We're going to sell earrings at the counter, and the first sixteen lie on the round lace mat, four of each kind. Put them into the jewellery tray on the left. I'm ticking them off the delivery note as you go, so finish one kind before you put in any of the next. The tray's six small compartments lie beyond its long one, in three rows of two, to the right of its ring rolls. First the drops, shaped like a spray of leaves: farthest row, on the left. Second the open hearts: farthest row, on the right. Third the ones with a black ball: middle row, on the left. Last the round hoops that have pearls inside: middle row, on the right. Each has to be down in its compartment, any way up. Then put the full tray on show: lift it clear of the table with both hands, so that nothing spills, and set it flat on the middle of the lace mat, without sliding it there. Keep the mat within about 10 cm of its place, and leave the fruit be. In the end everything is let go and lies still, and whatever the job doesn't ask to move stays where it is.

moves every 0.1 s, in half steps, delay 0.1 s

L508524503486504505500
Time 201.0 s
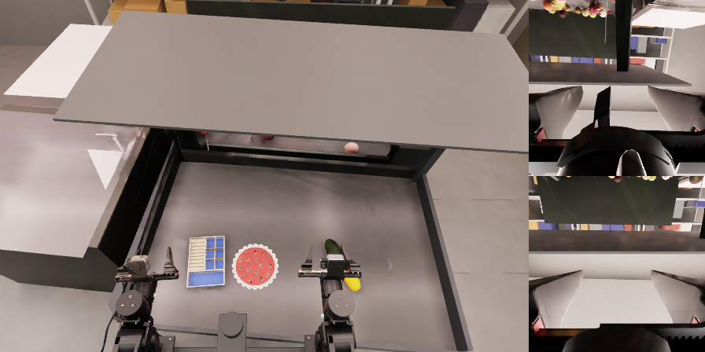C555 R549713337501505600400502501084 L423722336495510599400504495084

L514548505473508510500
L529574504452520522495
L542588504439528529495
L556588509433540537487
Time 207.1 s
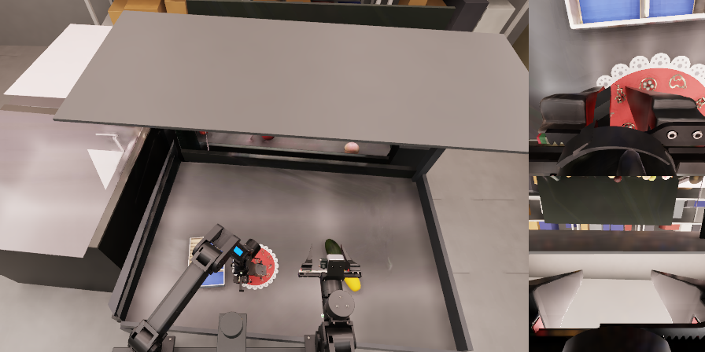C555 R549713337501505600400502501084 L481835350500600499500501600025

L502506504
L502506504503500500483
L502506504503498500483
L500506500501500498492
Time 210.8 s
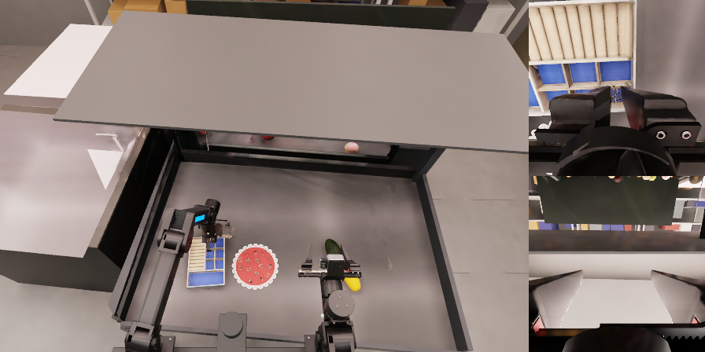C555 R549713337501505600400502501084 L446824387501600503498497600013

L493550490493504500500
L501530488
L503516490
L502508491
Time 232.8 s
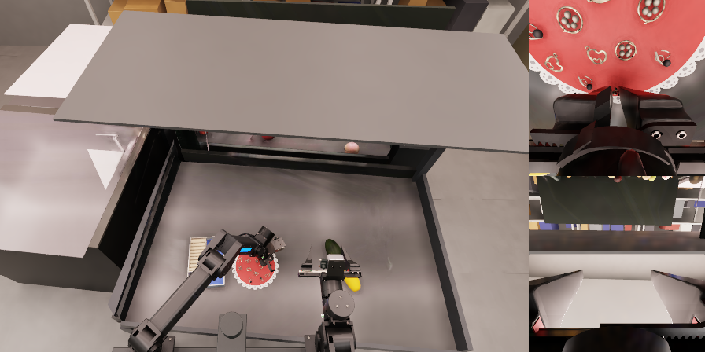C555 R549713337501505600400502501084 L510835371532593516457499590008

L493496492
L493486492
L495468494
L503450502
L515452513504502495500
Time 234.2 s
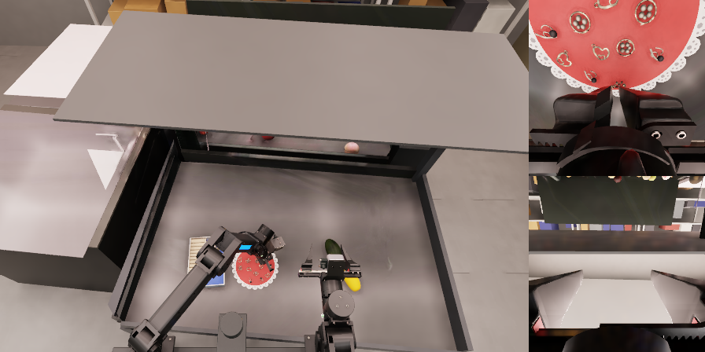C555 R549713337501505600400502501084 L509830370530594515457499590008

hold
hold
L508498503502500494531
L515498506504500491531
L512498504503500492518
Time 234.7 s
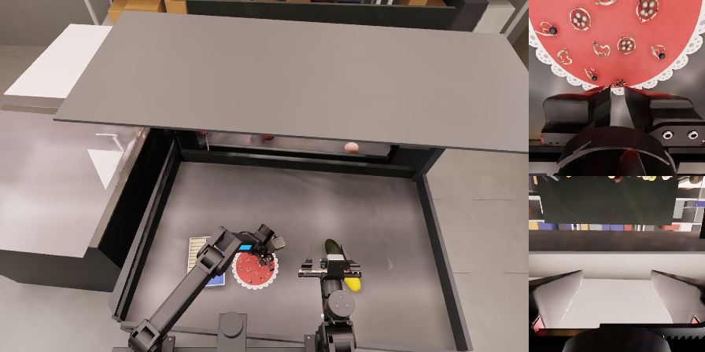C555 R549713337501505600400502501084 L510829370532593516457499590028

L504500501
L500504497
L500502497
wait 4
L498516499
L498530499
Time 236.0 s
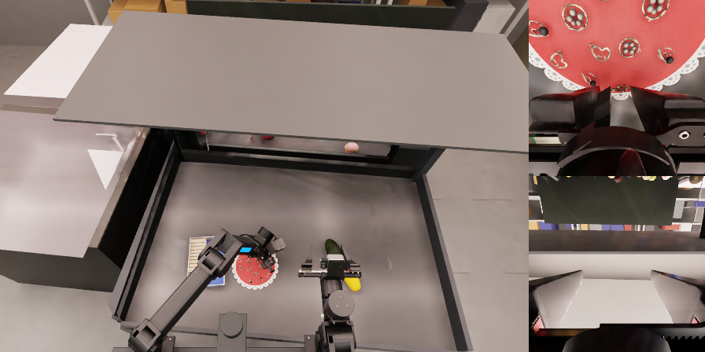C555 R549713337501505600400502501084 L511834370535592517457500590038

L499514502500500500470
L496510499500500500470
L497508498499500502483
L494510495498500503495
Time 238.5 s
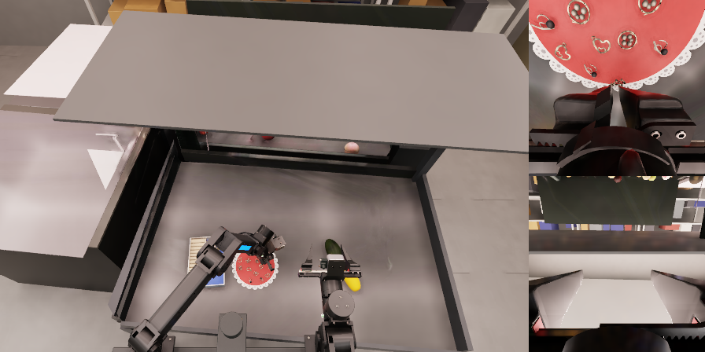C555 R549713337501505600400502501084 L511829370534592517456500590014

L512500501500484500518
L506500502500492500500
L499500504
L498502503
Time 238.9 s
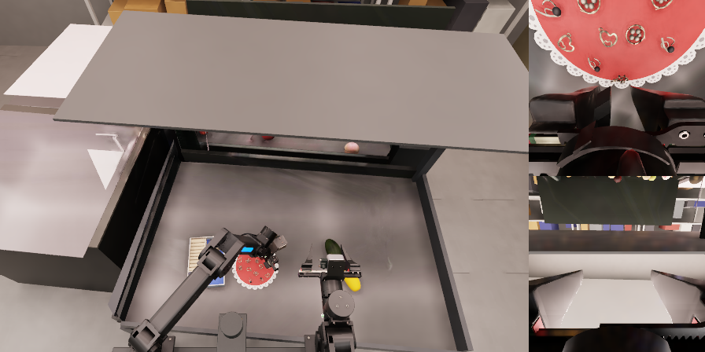C555 R549713337501505600400502501084 L513829370533592520451499587038

hold
hold
hold
L498504499
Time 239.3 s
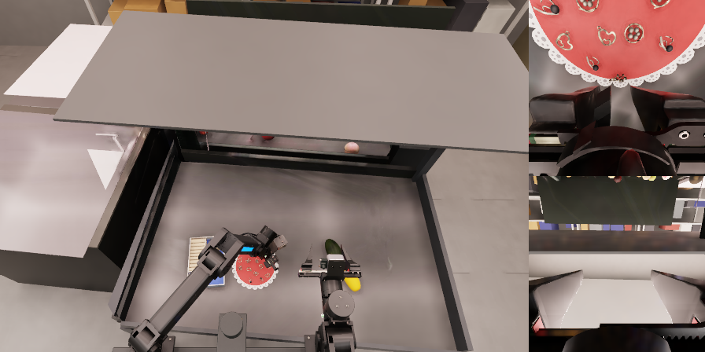C555 R549713337501505600400502501084 L513829371533592520450499587038

L498504499
L498504499
L497504498
L497502498
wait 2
L500516497
L501530498
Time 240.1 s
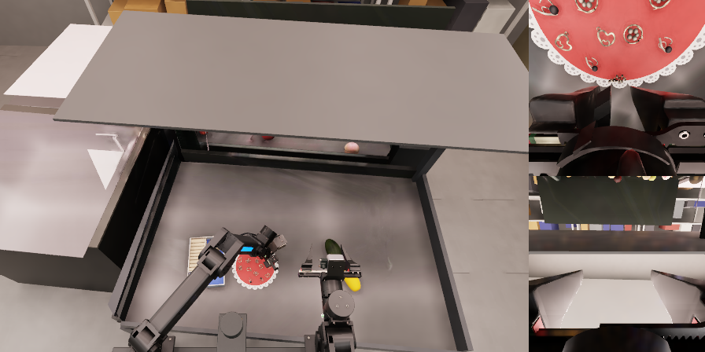C555 R549713337501505600400502501084 L512829371533592520450499586038

L501532498
L502524501
L504514505
L505512506
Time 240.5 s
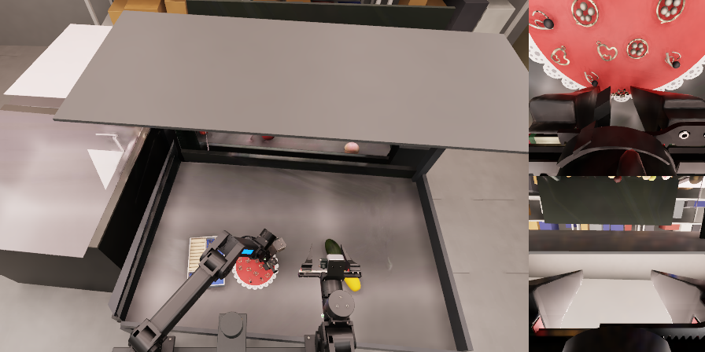C555 R549713337501505600400502501084 L512835370532593519450499586038

L505508504501500498470
L498506499500500500470
L496506495497500500483
L493510492498500503491
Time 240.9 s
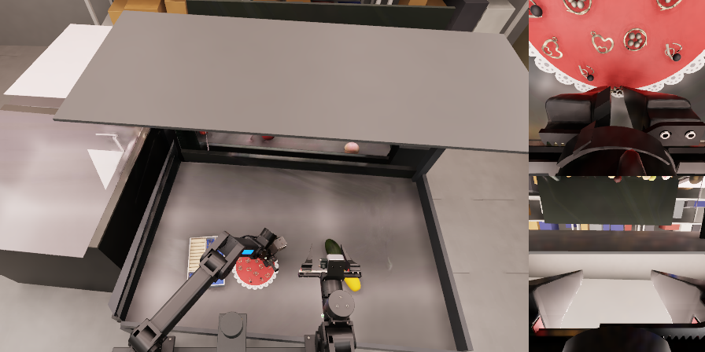C555 R549713337501505600400502501084 L514835372534592521449499586015

L493510490
L492510491
L494510491
L494508491
L493498492
L493486492
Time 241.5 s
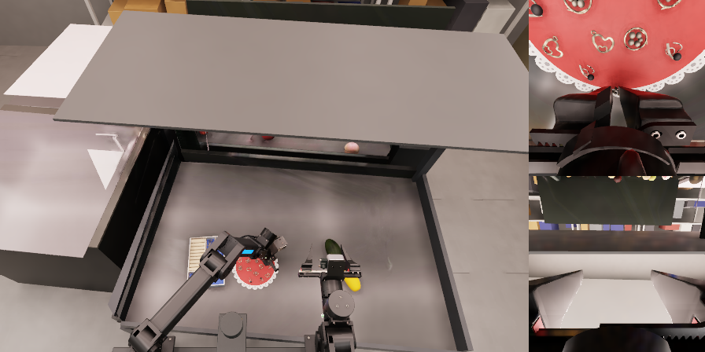C555 R549713337501505600400502501084 L514835372534591521450499586008

L495468494
L503450502
L512454514
L521460523506500492500
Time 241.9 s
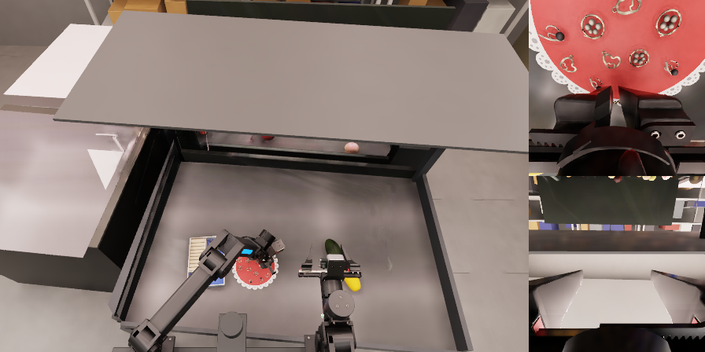C555 R549713337501505600400502501084 L510834368530594517449500586007

L519472519505500494500
L517474517505500494500
L519474519506500492500
L517474520506500492500
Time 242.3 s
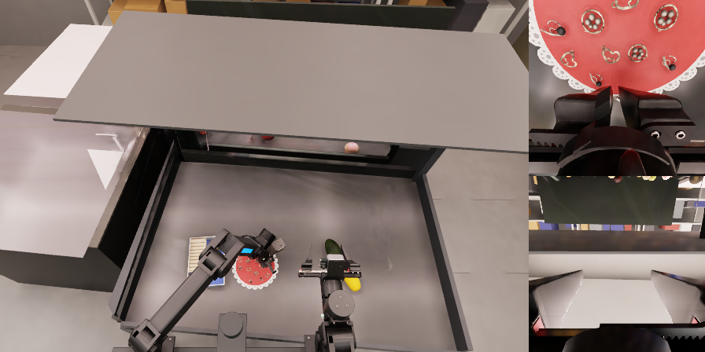C555 R549713337501505600400502501084 L510832368530594518449500586007

L515478516505500494500
L510488510
L506494505
L503496502
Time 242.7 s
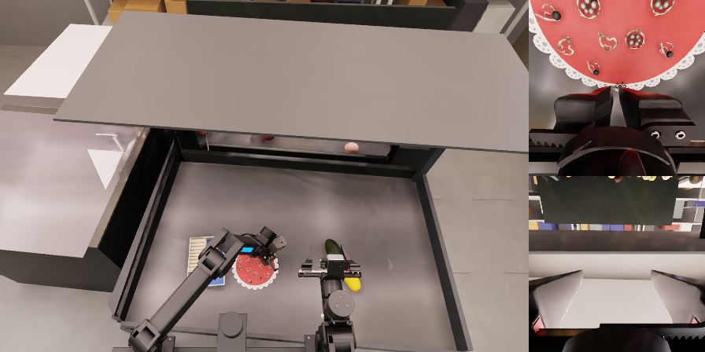C555 R549713337501505600400502501084 L512830370532593520449499586007

hold
hold
hold
hold
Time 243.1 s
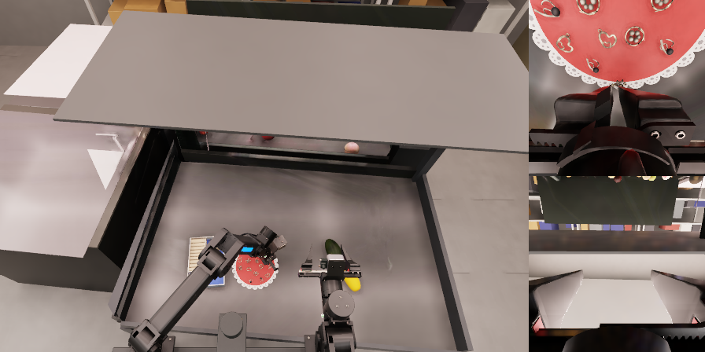C555 R549713337501505600400502501084 L512830370533592520449499586007

hold
L500500500500500500532
L501500498500502500532
L500500500500502500519
hold
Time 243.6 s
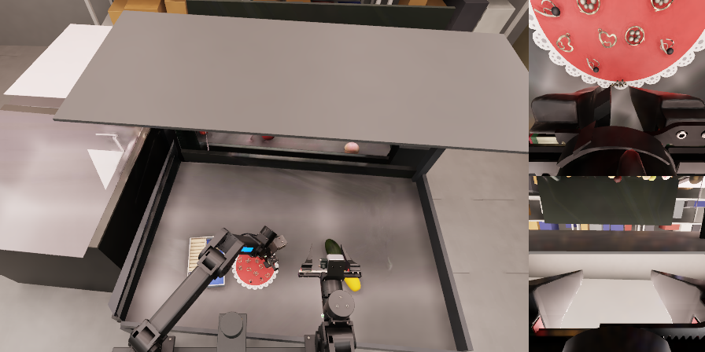C555 R549713337501505600400502501084 L512829370533592520449500586037

hold
hold
hold
L501514498
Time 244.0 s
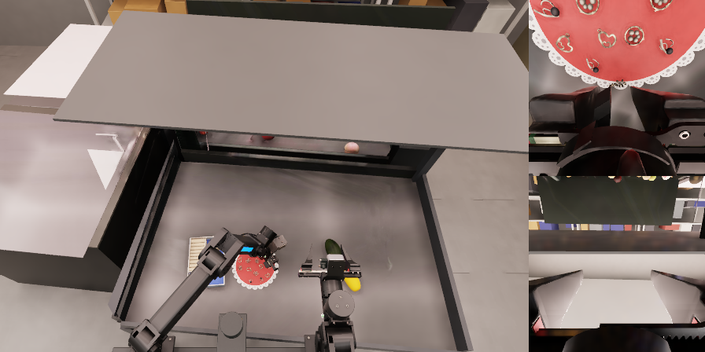C555 R549713337501505600400502501084 L512829370533592520450499586038

L501528498
L500536497
L494538491
L498530493
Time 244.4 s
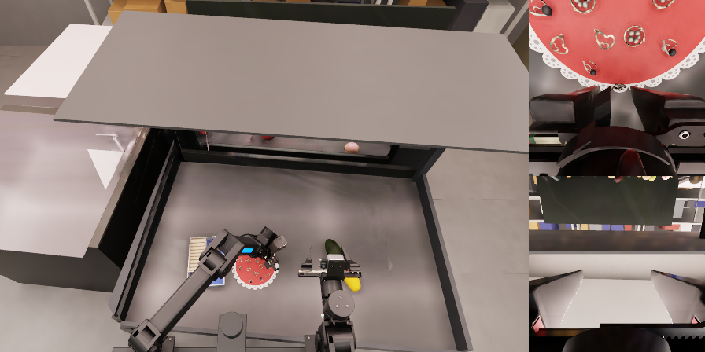C555 R549713337501505600400502501084 L513833371533592520450499587038

L498524496
L498518496499500502470
L498512496499500502470
L498510496499500502483
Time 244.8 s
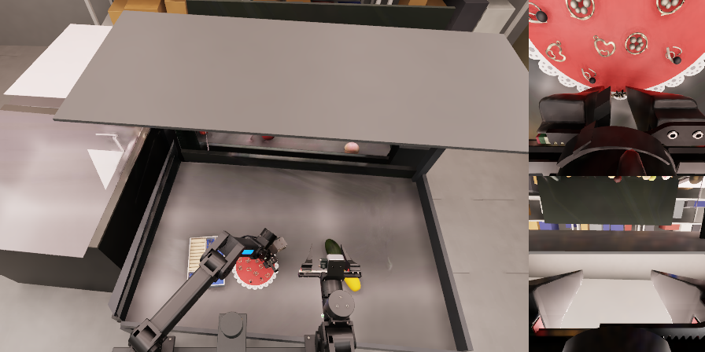C555 R549713337501505600400502501084 L513835371533592520450499587018

L496510495
L495510494
L495510494
L496508495
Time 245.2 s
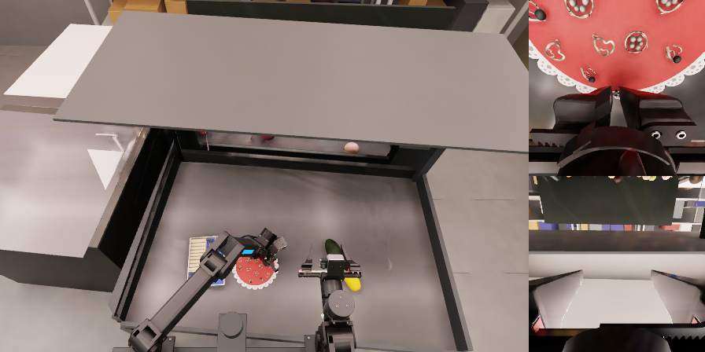C555 R549713337501505600400502501084 L513835371533592520450499587008

L496496495
L496486495
L496468495
L502452501
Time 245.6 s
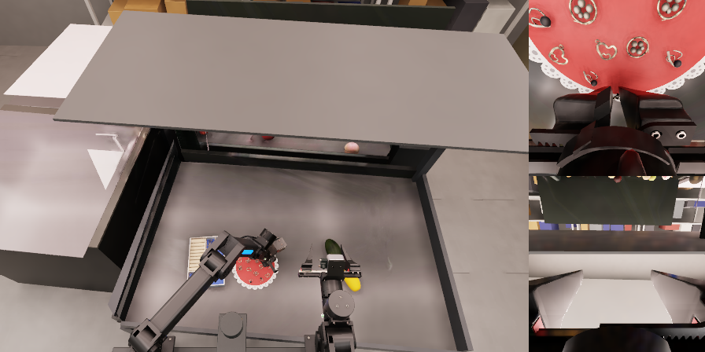C555 R549713337501505600400502501084 L512835370532593519450500587008

L507458510
L507476510
L500492503
L500492503
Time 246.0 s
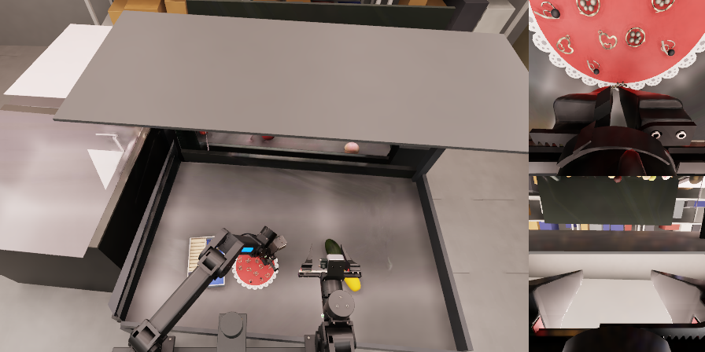C555 R549713337501505600400502501084 L512830370532593519450500587008

L502492504
L504490505
L504492505
L504494505
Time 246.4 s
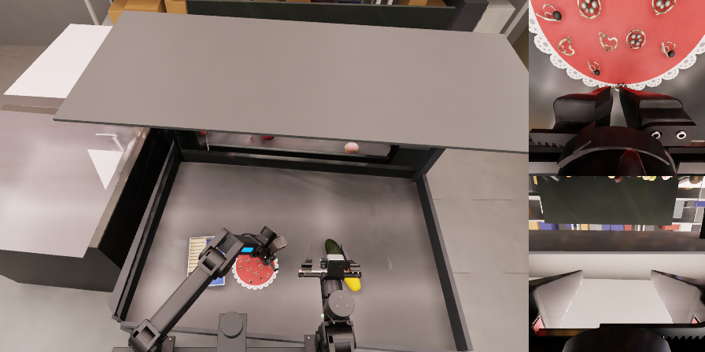C555 R549713337501505600400502501084 L512830370532593519450500587008

L500496503
hold
hold
hold
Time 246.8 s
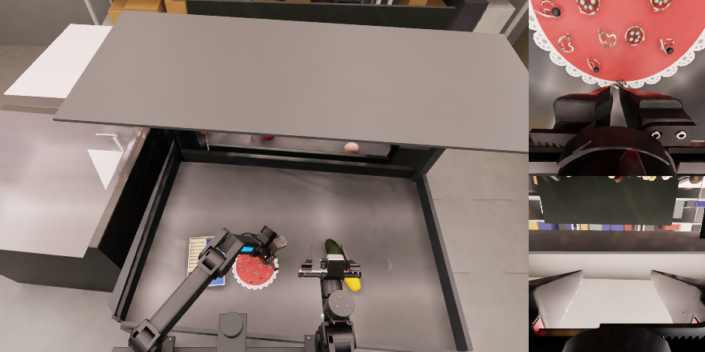C555 R549713337501505600400502501084 L512829370532593519450499587008

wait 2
R496528505486498499500 L485484494
R493554510470496497500 L470470487498498499500
R484588515442492492500 L446446485494488501500
R475610517424488489500 L427432481489480504500
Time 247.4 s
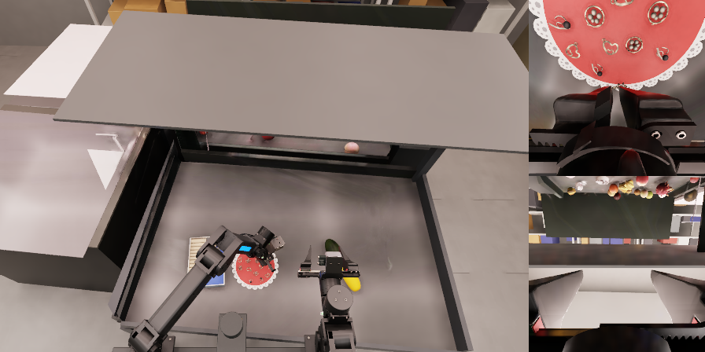C555 R548721339500521598400502500084 L508825368531593518449500586008

R469614529413482483486 L400444481483466510508
R462608541410480481486 L377464481478458513508
R452606569417476481484 L358488480474452518519
R447614585423474480490 L357494481473450520515
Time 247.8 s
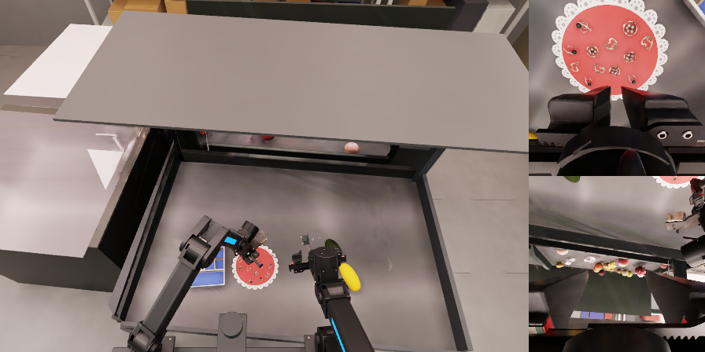C555 R541743346495572569402508485069 L488815364522597514431505572018

R449624586436476482479 L360494481477450521508
R451630580449478485483 L361494479479452522500
R454640566457480488492 L367494481483458520500
R454646558463480490500 L371494482485464517500
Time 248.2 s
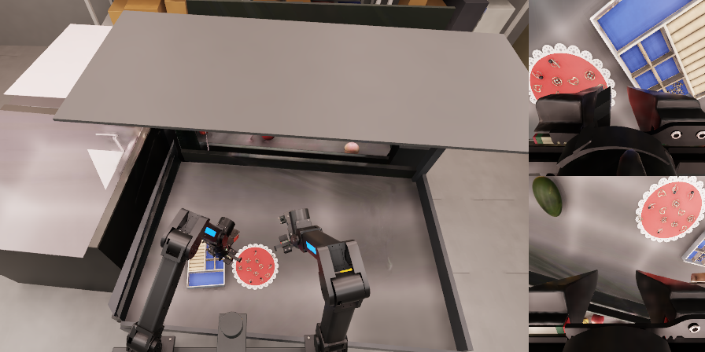C555 R531768364497594534406508467046 L462813362506600505411503546029

R456654542467482491500 L395494484492480511500
R459658532470482490500 L415494487495492506500
R465660514472484491500 L444496491
R470658503474484491500 L462496494
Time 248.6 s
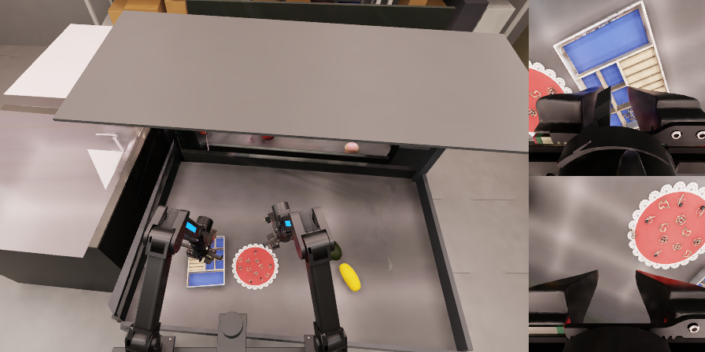C555 R523797375500599515411506455046 L442812359499600501406499533029

R478640489478486493500 L482498494
R483620483482488494500 L495500496
R491588481486492495500
R495566479490494497500
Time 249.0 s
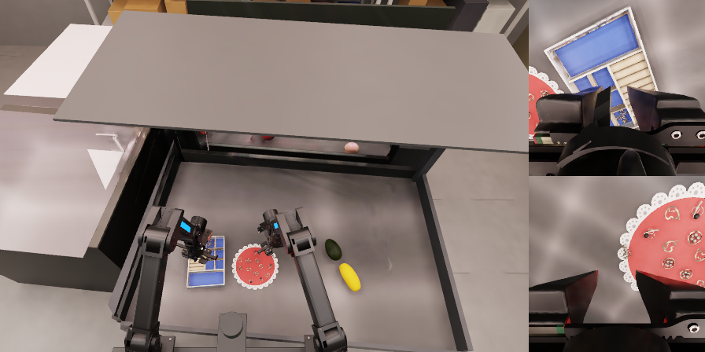C555 R518822375502600504415504448046 L439812359499600501406499534029

R500536483491496498500
R503518485494498498500
R503510485
R503510485
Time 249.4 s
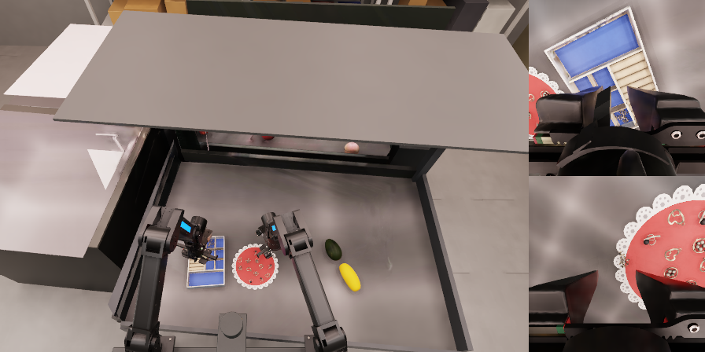C555 R518827375503600502416504446046 L439812359499600501406499534029

R503510485
R503510485
R502510487
R502506491
R501502496
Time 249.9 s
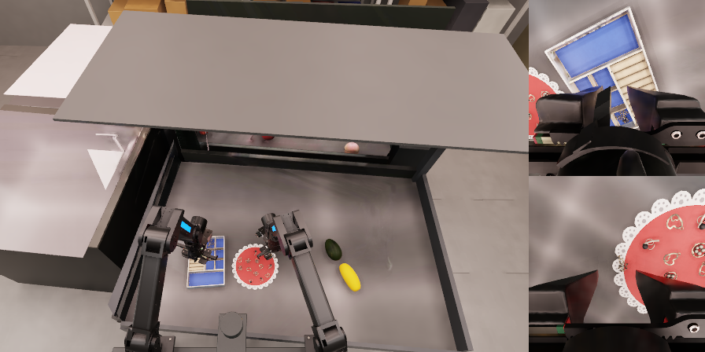C555 R518828373504600501416503446046 L439812359499600501406499534029

hold
hold
R500518500
R499534502
R500536500
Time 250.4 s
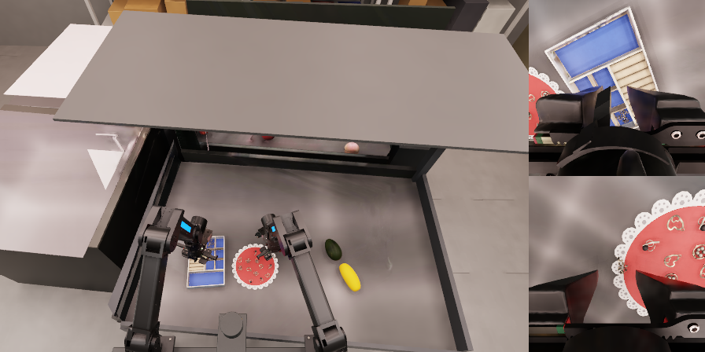C555 R518830373504600500416503446046 L439812359499600501406499534029

R499530502
R499522504
R498518503
R498512503
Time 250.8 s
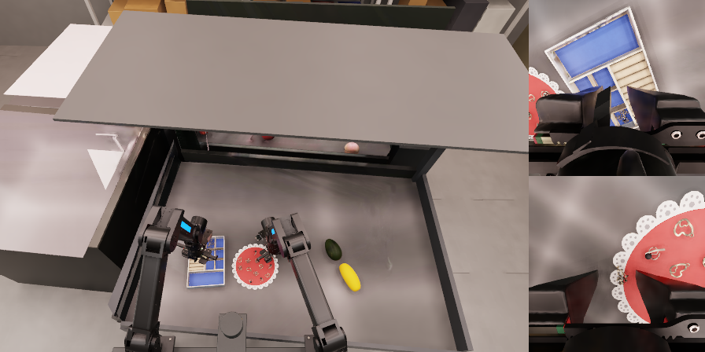C555 R518835373504600499416503446046 L439812359499600501406499535030

R498510503
R498510503
R498510503
R498510503
R498510503
R498510503
R498510503
R498510503
R498510503
R498510503
R498510503
R498510503
R498508503
R496506505
R498506503503500502462
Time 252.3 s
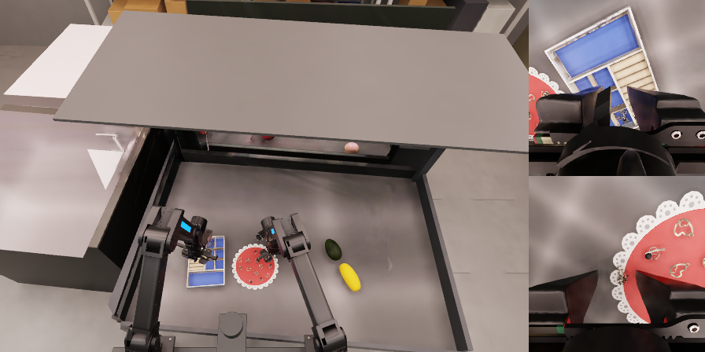C555 R518835373504600498416503446046 L439812359499600501406499535030

R498506503503500502462
R507506510505502496477
R516506512506502495495
R516504509506502495500
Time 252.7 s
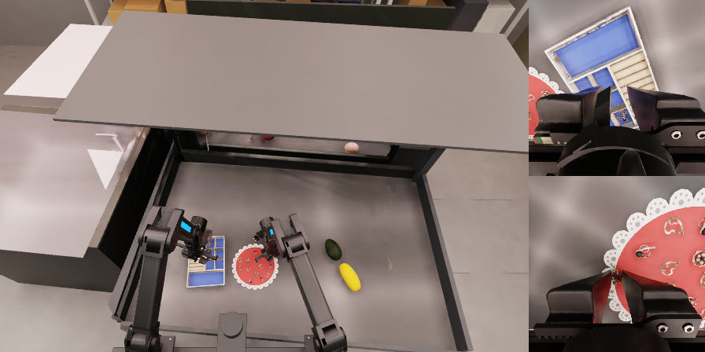C555 R515835372501600498417499445013 L439812359499600501406499535030

R512504507505502496500
R512494507504502495504
R512482507504502495500
R514466505502502494500
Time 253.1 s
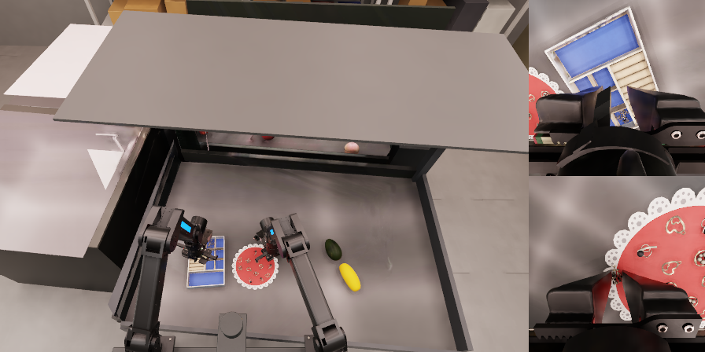C555 R516835372502600499417501445013 L439812359499600501406499535030

R502450507
R493460510
R494480505
R497494498
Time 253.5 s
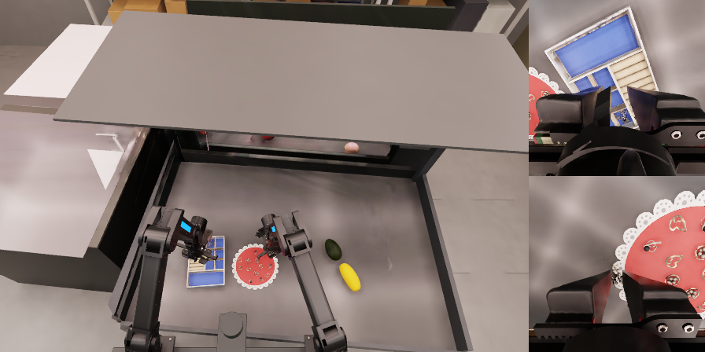C555 R518830374504600500416503446013 L439812359499600501406499535030

R496494499
R496494499
R496494499
R494494501
R496496502
R496496502
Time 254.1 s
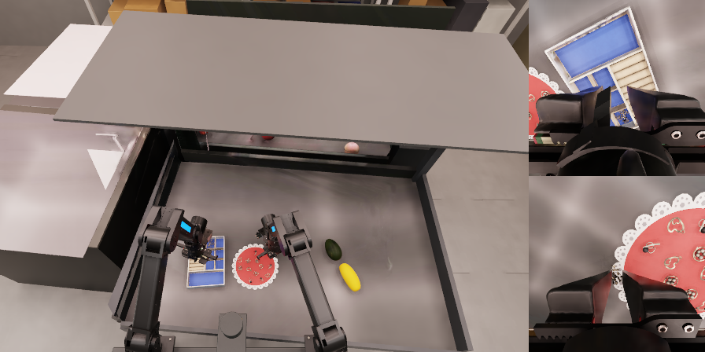C555 R518829373504600500416503446013 L439812359499600501406499535030

R499498502
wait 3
R476494485500508503500
R455488470500516503500
R417490451502548504500
R395496437502578504500
